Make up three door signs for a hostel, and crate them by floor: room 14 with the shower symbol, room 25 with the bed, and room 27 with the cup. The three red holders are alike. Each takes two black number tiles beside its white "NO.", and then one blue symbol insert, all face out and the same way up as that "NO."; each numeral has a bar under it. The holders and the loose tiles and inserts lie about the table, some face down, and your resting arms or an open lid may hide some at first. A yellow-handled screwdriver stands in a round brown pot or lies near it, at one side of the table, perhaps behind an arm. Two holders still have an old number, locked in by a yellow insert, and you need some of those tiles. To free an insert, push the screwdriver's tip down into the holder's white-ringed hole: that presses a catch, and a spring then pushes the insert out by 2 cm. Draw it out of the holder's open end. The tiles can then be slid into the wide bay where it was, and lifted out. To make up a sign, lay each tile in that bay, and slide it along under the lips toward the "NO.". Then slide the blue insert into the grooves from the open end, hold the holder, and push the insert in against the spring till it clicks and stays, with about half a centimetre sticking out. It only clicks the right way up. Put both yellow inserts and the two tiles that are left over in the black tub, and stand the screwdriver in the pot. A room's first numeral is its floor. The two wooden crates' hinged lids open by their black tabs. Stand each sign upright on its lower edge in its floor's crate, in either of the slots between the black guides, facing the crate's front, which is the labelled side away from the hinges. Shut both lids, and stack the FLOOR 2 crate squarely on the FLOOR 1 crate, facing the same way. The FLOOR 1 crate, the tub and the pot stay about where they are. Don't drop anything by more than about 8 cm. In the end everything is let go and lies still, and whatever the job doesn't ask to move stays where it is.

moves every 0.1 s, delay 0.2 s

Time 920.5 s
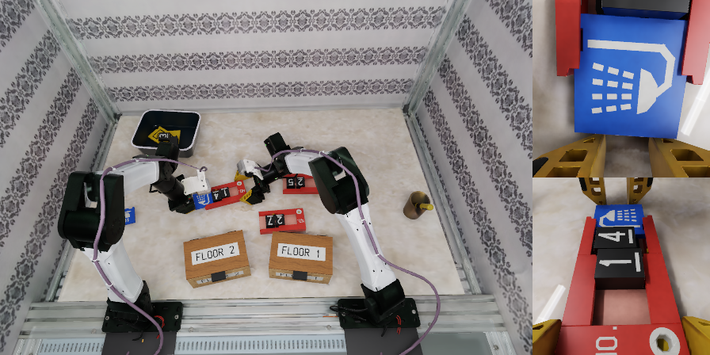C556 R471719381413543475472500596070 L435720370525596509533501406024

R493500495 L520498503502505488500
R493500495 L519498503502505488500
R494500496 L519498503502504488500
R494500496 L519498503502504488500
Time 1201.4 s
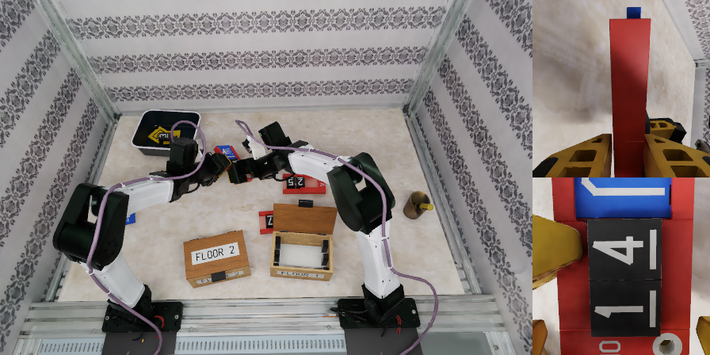C556 R474703383426566511561559553076 L466697391557555561559421517016

R500500500500500500490
R500500500500500500490
R500499500500500500490
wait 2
L500501500500500500522
L500501500500500500522
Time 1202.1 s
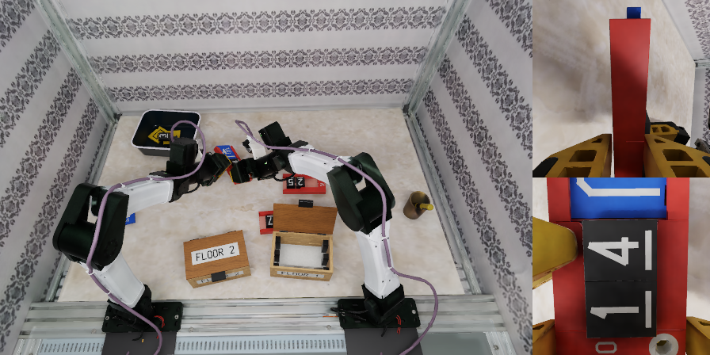C556 R475703383426567511561559553070 L466696391557555561559421517016

L500501500500500500517
R499497501 L500502500
R498496502 L500502500
R498496502 L500502499
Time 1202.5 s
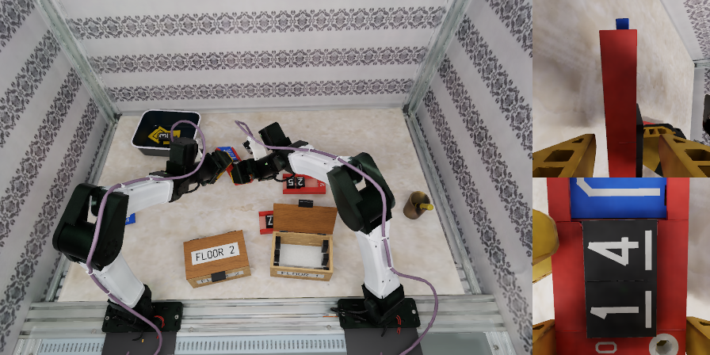C556 R475704383427568511562559551070 L466696391557555561558421516037

R498497502 L493501492498501501500
R498497502 L486500485496501501500
R498496502 L478493477496500502500
R498497502 L474492472495500502500
R498497502 L477494471494500502500
R498497502 L486502476493502502500
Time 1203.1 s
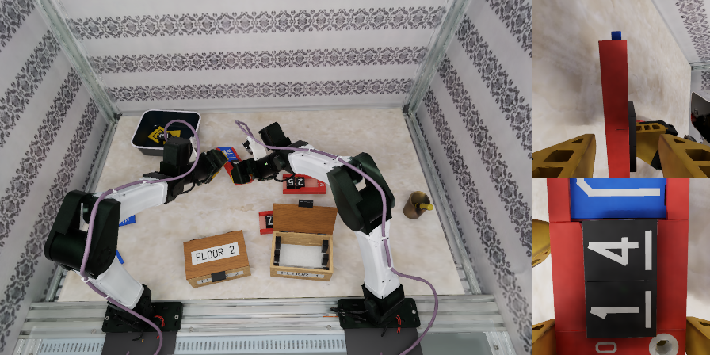C556 R475704383427568511562559551070 L462692389556553564559421515037

R498497501 L490506481493501502507
R499498501 L491507484494500502507
R499498500 L491505485496499501500
L492505488497499501500
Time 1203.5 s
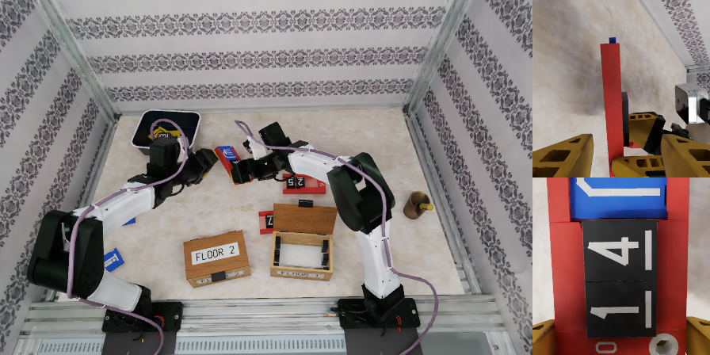C556 R475703383427567511562559552070 L457686385554553565559421515041

L496510493496499501500
L499515497495500501500
L502518499494500501500
L504520500494500501500
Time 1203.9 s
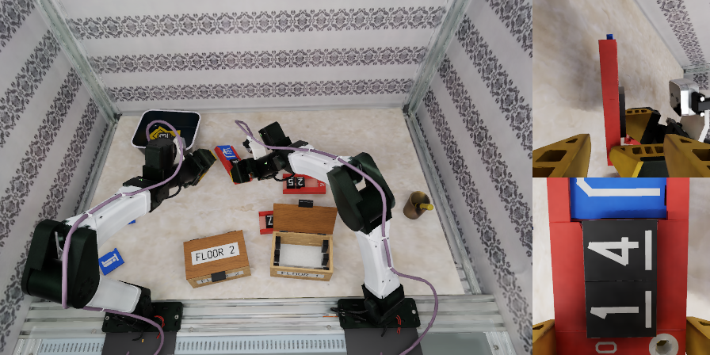C556 R475703383427567512562559552070 L456683383554551567559420514043

L505521502494500501500
L505520503495500501500
L505516502496500501500
L505512501496500500500
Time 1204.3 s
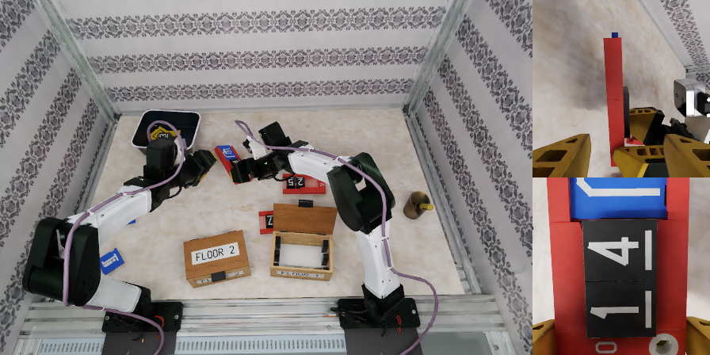C556 R475703383427567512562559552070 L456686383554553566559421515043

L503511501496500500500
L503512501496500500500
L503512501496500500500
L503512501496500500500
L503510501497500500500
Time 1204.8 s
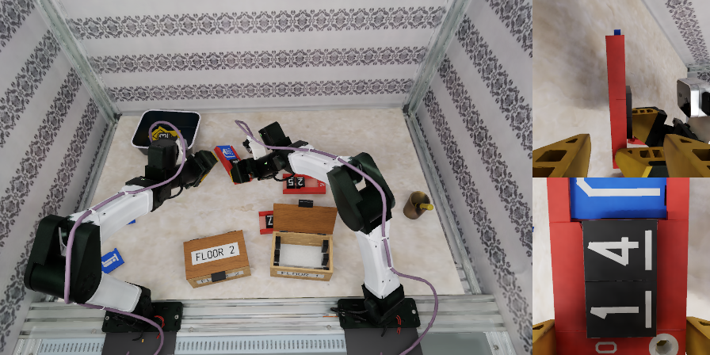C556 R475703383427567511562559552070 L457686383554553565560421515043

L502504501
hold
hold
hold
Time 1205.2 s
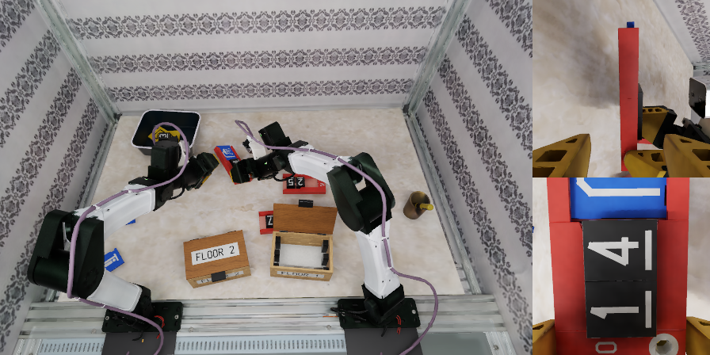C556 R475703383427567511562559552070 L457689383554555563560422517043

L505501507
L510503512501500498500
L513506515
L512504515
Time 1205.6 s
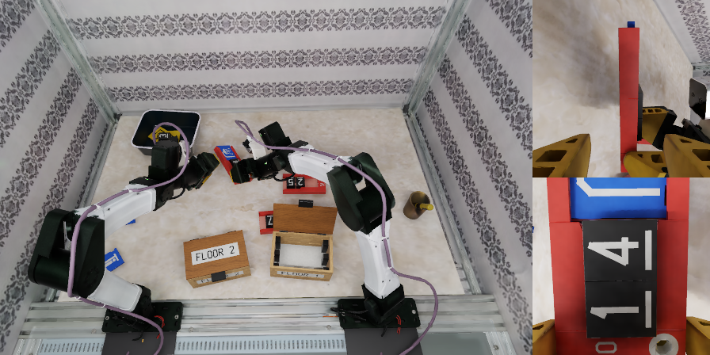C556 R475703383427567511562559552070 L458691384554556563560422518043

L510501514502499499500
L508498514
L505496511
L503498509
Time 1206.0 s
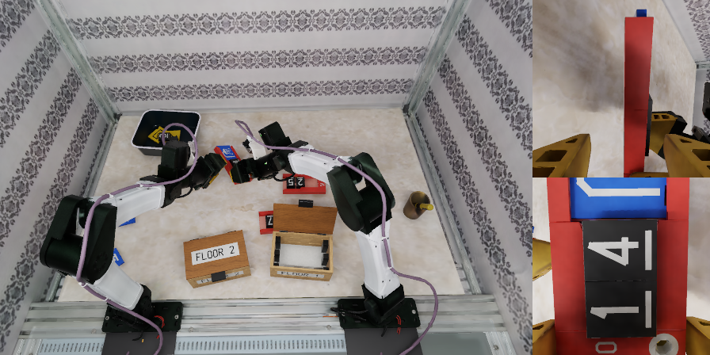C556 R475703383427567511562559552070 L462694387555556562559421518043

L503500508501500500500
L504502508
L505502508
L505500507
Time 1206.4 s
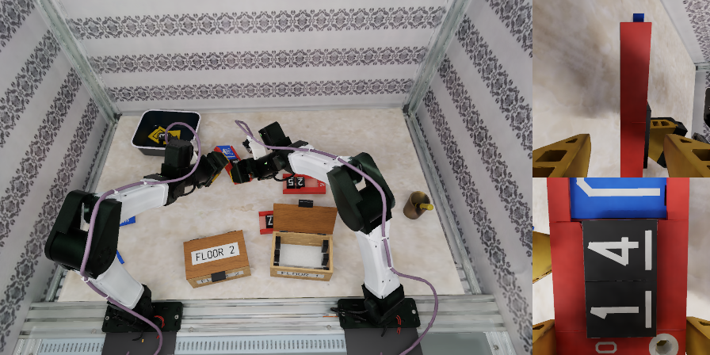C556 R475703383427567511562559552070 L463696389555556562559421519043

L503498506
L501496505
L500495504
L500495504
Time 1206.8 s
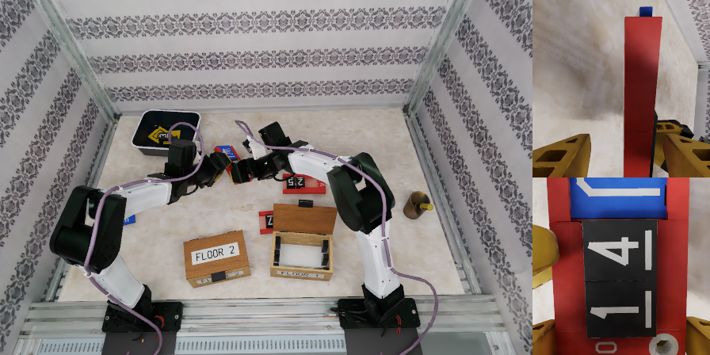C556 R475703383427567511562559552070 L464697389556556561559421518043

L500496504
L500496503
L500498502
hold
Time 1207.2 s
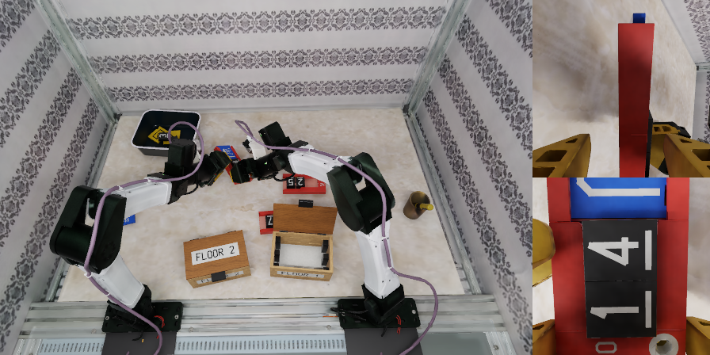C556 R475703383427567511562559552070 L464696390555555562559421518043

hold
hold
L500500500499500500465
L500500500499500500465
L500501500499500500482
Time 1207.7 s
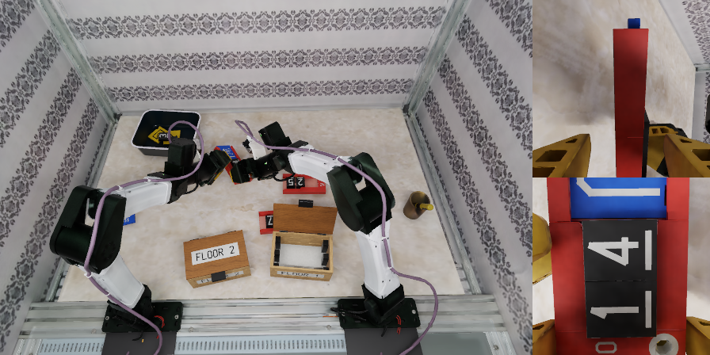C556 R475703383427567511562559552070 L464696391555555563559421518035

L500501499499500500493
L500501499499500500493
L500501499499500500493
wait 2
R500500500500500500522
R500500500500500500522
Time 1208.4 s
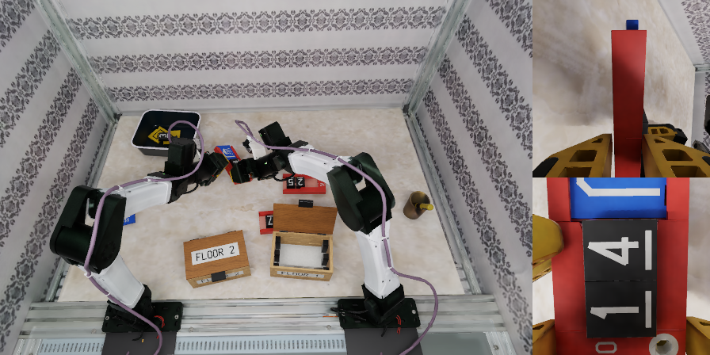C556 R475703383426567511562559552070 L464695391555555563559421517016

R500500500500500500515
R501501500 L500495501
R502502499 L501493503503500499490
R502502499 L501493503503500499490
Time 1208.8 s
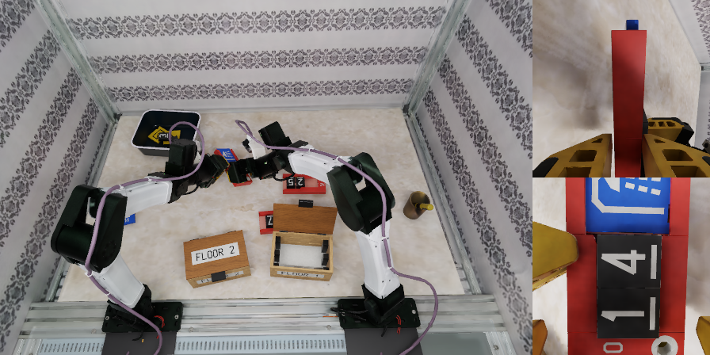C556 R474703383426566511561559553091 L464698390555558561559422520016

R510498497498500498500 L501493503503500499490
R518495494497500497500 L501493503503500499490
R528487492496500497500 L501493503
R533481490496500497500 L501493503
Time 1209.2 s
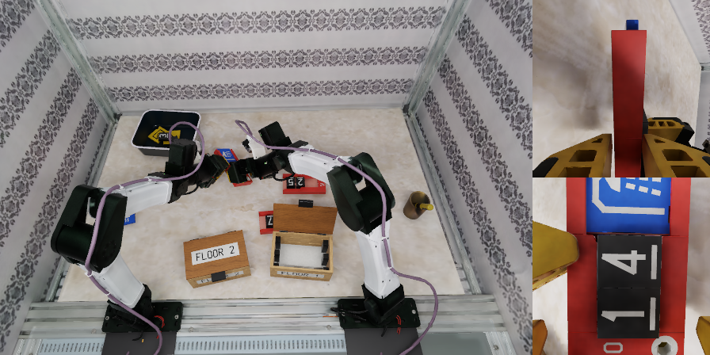C556 R475703383426566511560559554091 L464698390555558561559422520016

R535481490495501498500 L501494502
R529491490494501497500 L500495502
R524499490493502497500 L500496501
R520504492493502496500 L500497500
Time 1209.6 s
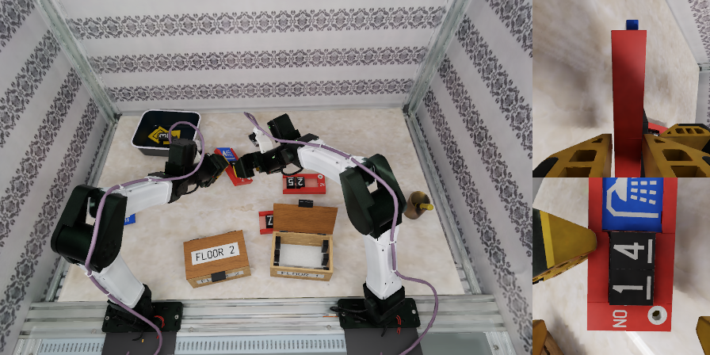C556 R481693384425565513560558555091 L464697390555556562559422519016

R519503494494503496500 L500498500
R514504495495502497500
R508505495496502498500
R504507495496501498500
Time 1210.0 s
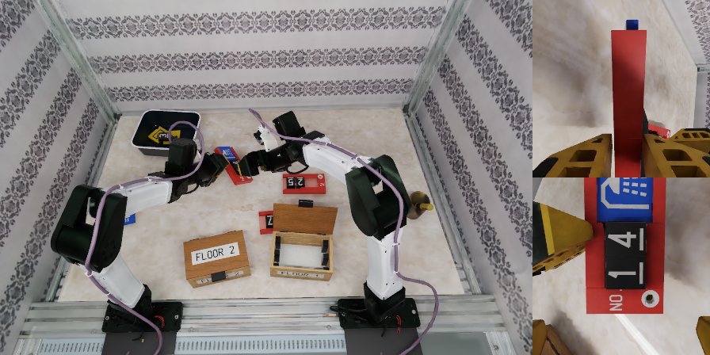C556 R484693383426566512561559553091 L464696391555556562559421519016

R502509495496501498500
R501511496496501498500
R500511496496501498500
R500511496496501498500
R501511496496502498500
R502511497496502498500
R502511498496502498500
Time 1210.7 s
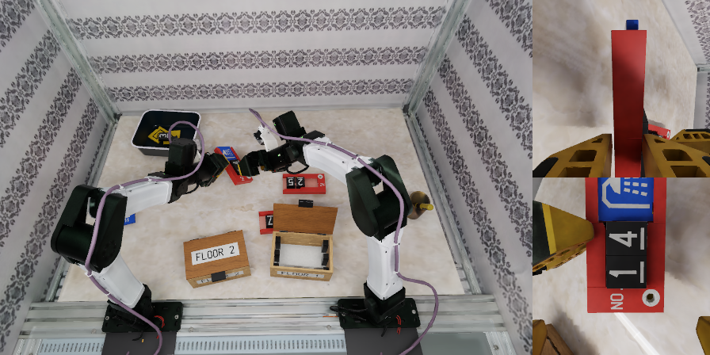C556 R483693383426566511561559554091 L464696391555556562559421519016

R502511498496502498500
R502511498497501498500
R502510498497501498500
R502509499498501498500
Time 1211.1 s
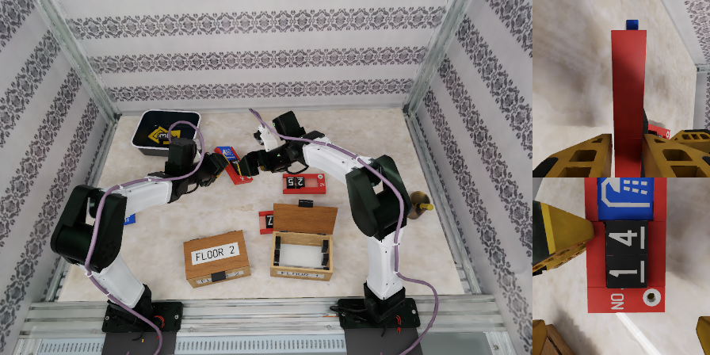C556 R483693383426567511561559552091 L464696391555556562559421518016

R501507500
R501507500
R501506500
R501506500
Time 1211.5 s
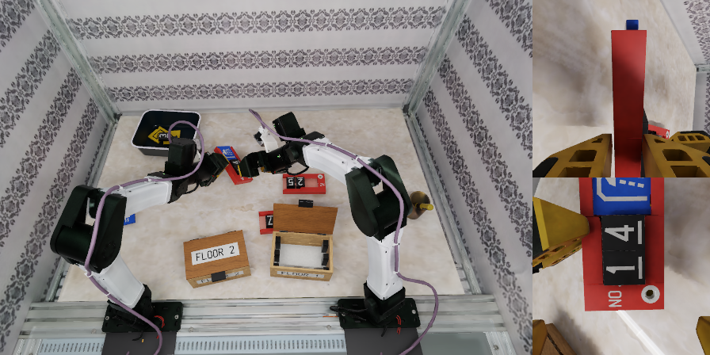C556 R484694382426567511562560551091 L464696391555556562559421518016

R502504500
R501502500
hold
hold
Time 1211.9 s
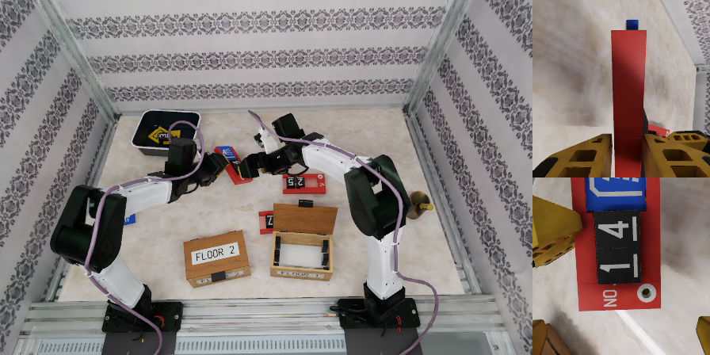C556 R484696382427568511563559551091 L464696391555556562559421518016

hold
R493503503501500501500
R487506506502500502500
R482509506502500502500
R481508506503500502500
R483503507504500503500
R486499509504500503500
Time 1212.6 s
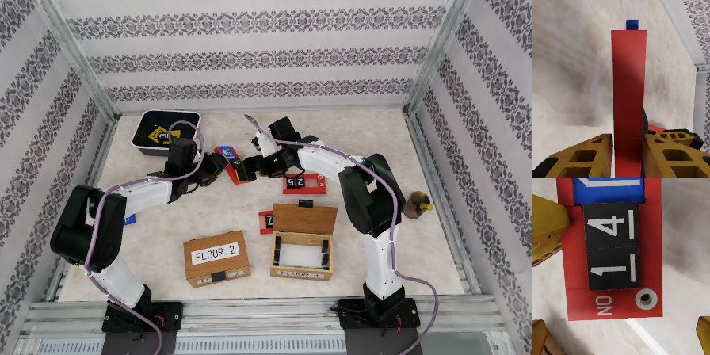C556 R481700381428569509563559550091 L464696391555556562559421518016

R490496509504500503500
R491496509504500503500
R490494508504500503500
R488494508504500503500
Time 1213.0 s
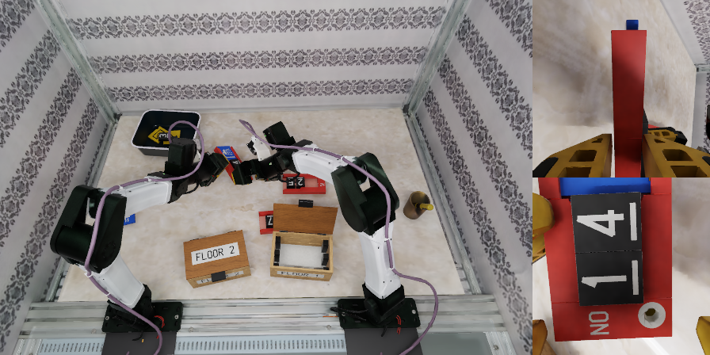C556 R478704381428569508563560549091 L464696391555556562559421518016

R488496507504500502500
R489495508504500502500
R491491509505500503500
R493488510505500503500
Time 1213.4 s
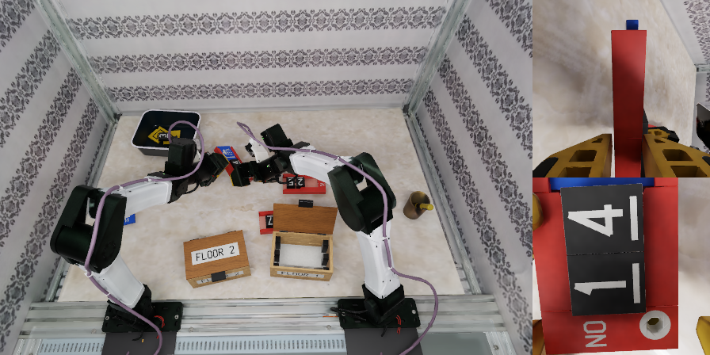C556 R477706381428569508563560549091 L464696391555556562559421518016

R494487510505500503500
R494487510505500503500
R494487510505500503500
R494488509504500503500
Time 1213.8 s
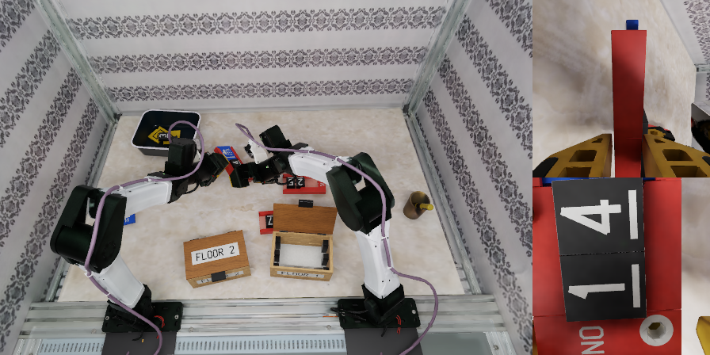C556 R476706381428569508563560549091 L464696391555556562559421518016

R496491507503500502500
R498495504
hold
hold
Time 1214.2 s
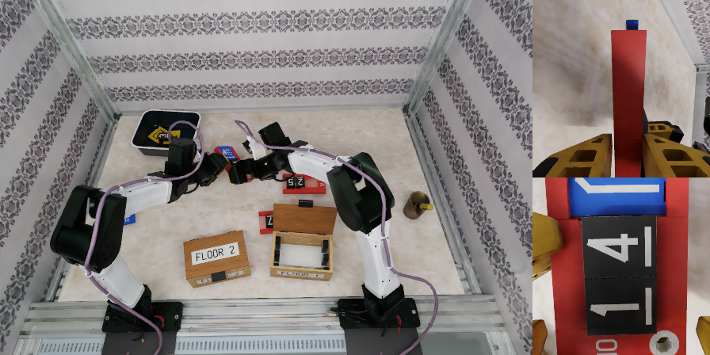C556 R475703383427567511562559552091 L464696391555555562559421518016

hold
hold
hold
hold
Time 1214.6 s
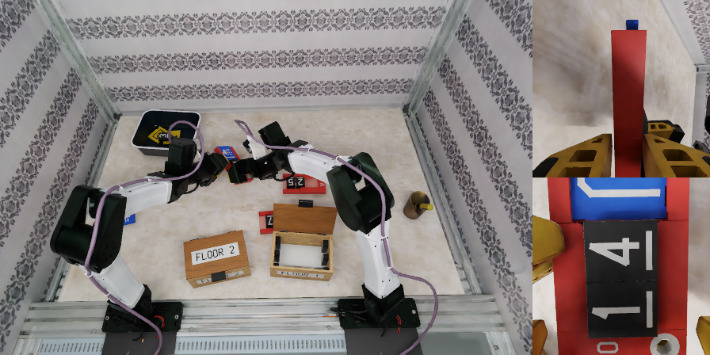C556 R475703383427567510562559552091 L464696391555555562559421518016

R501500499500500500469
R501500499500500500469
R501501499500500500484
R500500499500500500491
R500500499500500500490
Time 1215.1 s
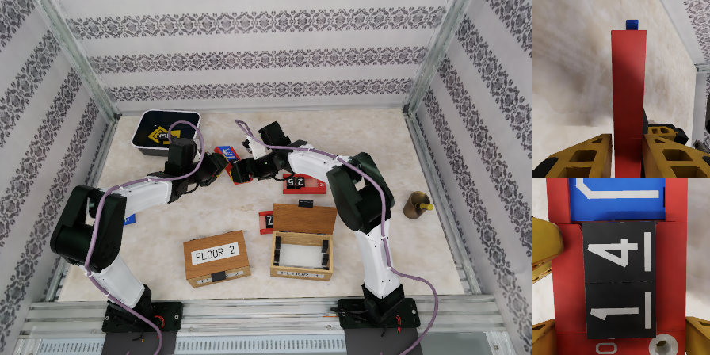C556 R475703383427567511562559552070 L464696391555555562559421518016

R500500499500500500490
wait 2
L500500499500500500522
L500500499500500500522
L500501499500500500517
L500504499
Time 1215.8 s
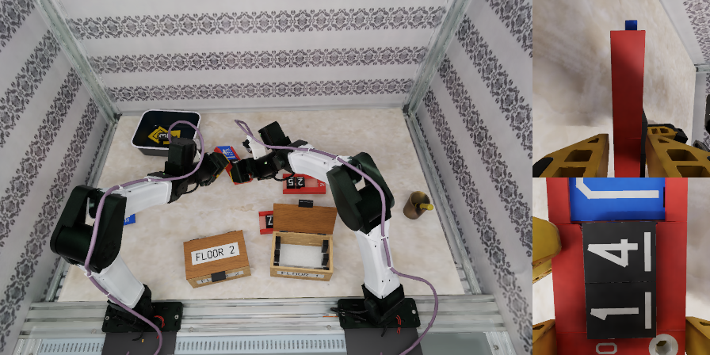C556 R475703384427567511562559552070 L464695391555555563559421518028

L500507498
L499507498
L493506491496501502500
L487504484494501502500
L481497477494501502500
L478494472495501502500
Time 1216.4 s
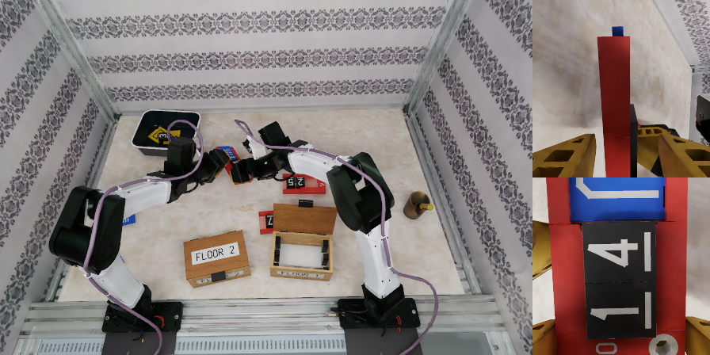C556 R475704383427568511562559551070 L464694391555554563558421517037

L478497470495502503500
L484506473493503503500
L487510479494502503508
L488512483495502502508
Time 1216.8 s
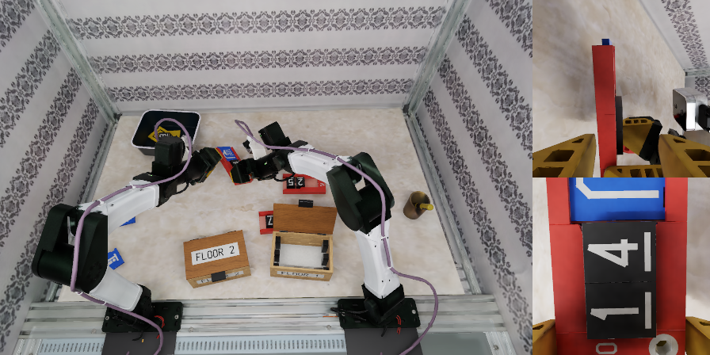C556 R475704383427568511562559551070 L459686387554552566558420516037

L488511485496501502500
L493512489496502502500
L499514491496503502500
L503518493495503502500
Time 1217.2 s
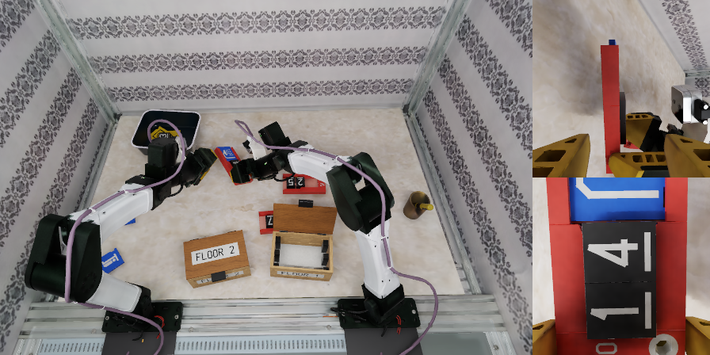C556 R475704383427568511562559551070 L456685384553552567558420517044

L505520495495503502500
L505521497495503502500
L505521497495503502500
L504519497496503502500
L504515497497503502500
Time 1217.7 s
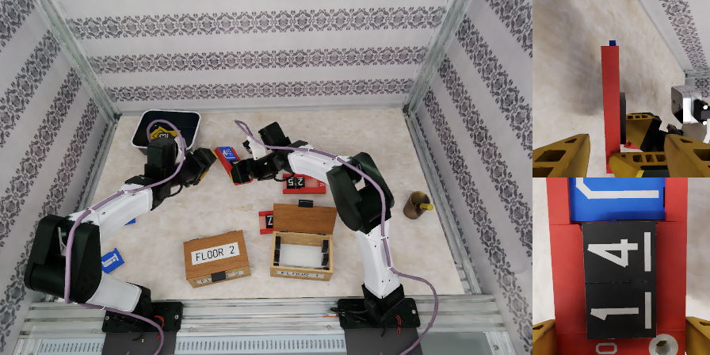C556 R475704383427568511562559551070 L456685384553553566558420518044

L503514497497503502500
L503514497497503502500
L503514497497503502500
L503513497498503501500
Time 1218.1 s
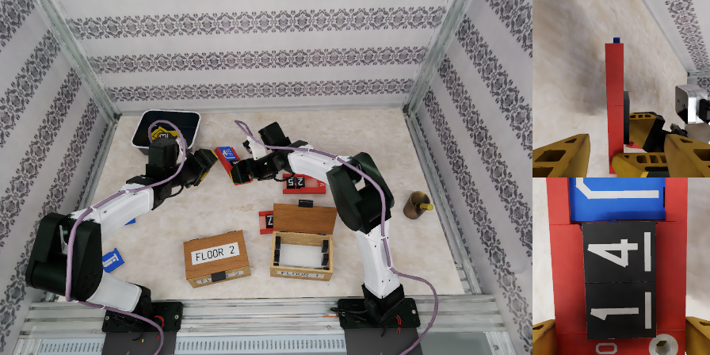C556 R475704383427568511562559551070 L456686384553554566558421518044

L502509497
L502505497
L502504497
L501503497
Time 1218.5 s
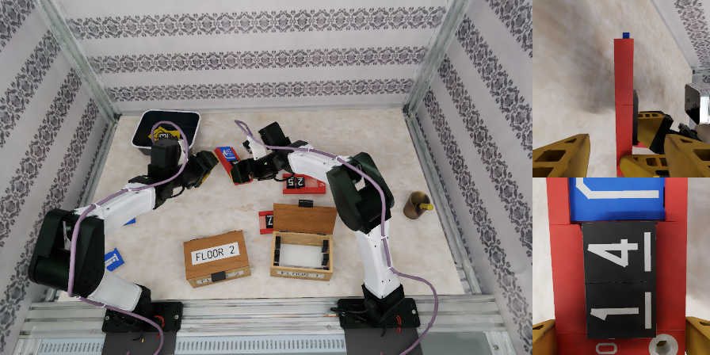C556 R475704383427568511562559551070 L457689384553555564559422518044

L500503498
L500502499
hold
hold
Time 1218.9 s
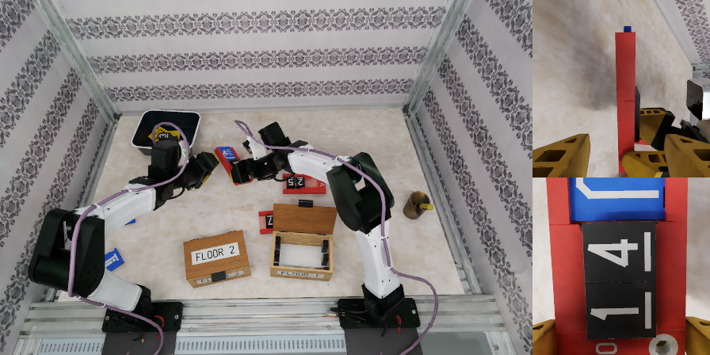C556 R475704383427568511562559551070 L457690383554555563559422518044

hold
L505502506
L510504511501500498500
L514507514
L513503515501499498500
L511498516502499497500
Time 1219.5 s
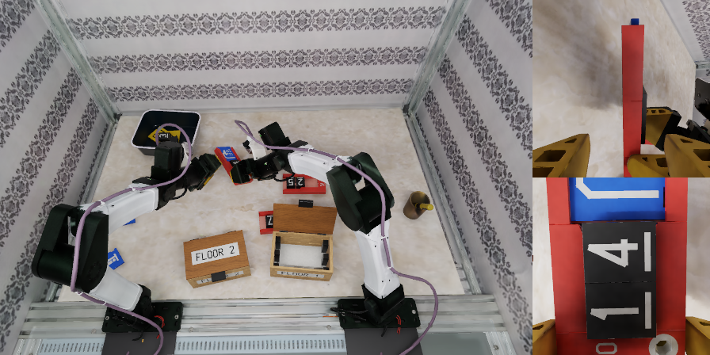C556 R475704383427568511562559551070 L459693384555557562560422518044

L509493517502498497500
L507488517503497497500
L507486516503497497500
L506488515503497498500
